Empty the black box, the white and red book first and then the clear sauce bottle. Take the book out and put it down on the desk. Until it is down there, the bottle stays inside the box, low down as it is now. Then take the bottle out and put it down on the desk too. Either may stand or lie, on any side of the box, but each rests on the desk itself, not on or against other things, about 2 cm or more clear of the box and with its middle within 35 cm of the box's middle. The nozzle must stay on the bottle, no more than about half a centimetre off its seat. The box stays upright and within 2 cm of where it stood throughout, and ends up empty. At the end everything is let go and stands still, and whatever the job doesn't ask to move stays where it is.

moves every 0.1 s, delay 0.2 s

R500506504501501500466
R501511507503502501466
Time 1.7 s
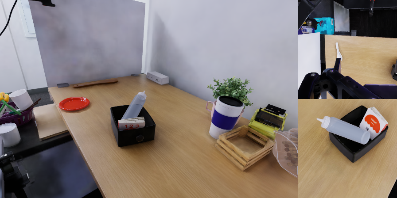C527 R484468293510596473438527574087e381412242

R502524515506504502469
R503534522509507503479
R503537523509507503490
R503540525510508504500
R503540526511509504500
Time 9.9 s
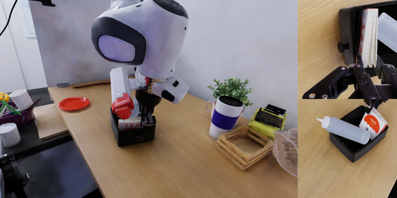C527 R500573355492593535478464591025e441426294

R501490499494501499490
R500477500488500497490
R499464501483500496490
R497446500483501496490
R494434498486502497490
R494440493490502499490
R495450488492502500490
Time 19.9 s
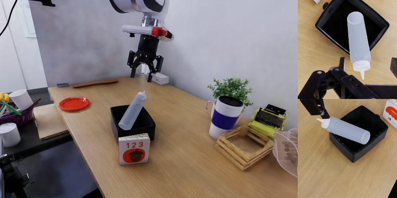C527 R495550391485595472413501549076e439447318

R505510502498494501500
R504508500499495501500
R504507499499496501500
R503507497499496501500
R504507497500497500500
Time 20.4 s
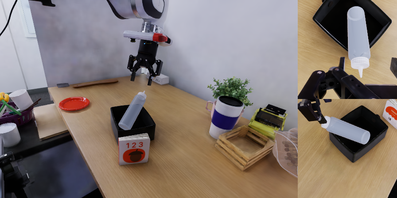C527 R495554393485594470411501546076e440453321

R504505498500497500500
R504503499500497500500
R505501499501497500500
R505500499501497500500
R505500499501497500500
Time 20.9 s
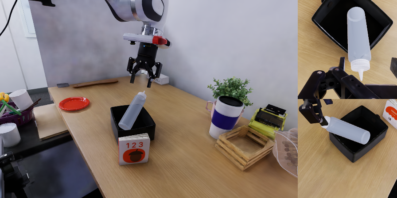C527 R495556392485594469411501546076e440454321

R505500499501497500500
R505500499501497500500
R505500499501497500500
R504500500
R503500500
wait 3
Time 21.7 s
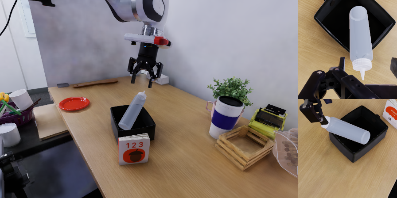C527 R496556392486594469410500544076e441454321

hold
R500505498
R500511497
R498525493
R496538489
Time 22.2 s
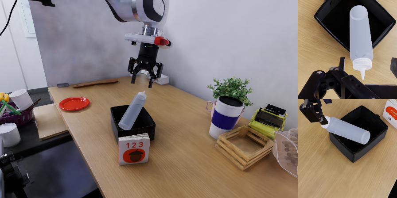C527 R496557393486594470410500543076e441454321

R496536489
R495535488
R496531488
R496524489
R496520490
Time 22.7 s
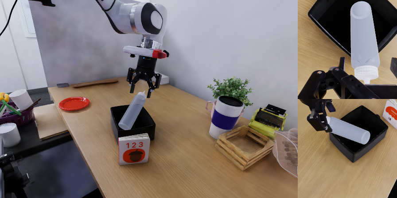C527 R496567390486594470410500543076e442456321

R497512493
R498506495
R499502496500500500460
R500501497500500500460
R500501496499500500460
